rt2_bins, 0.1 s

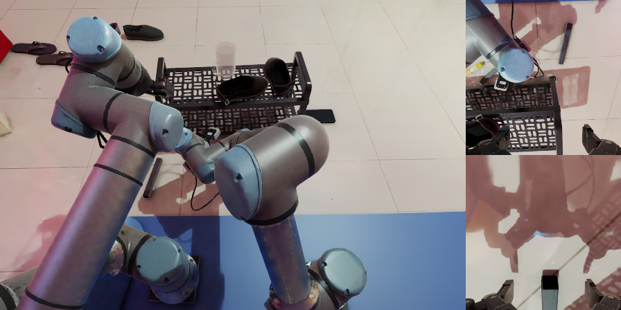R 444 115 21, 31 -38 -87, 76 64 -1, 87. L 376 291 435, 48 0 -88, -2 100 -1, 87. Camera -177 37 985, 56 3 -83, 5 -100 0

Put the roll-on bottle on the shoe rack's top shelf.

0 128 127 133 130 129 128 1 128 128 128 128 128 128 0
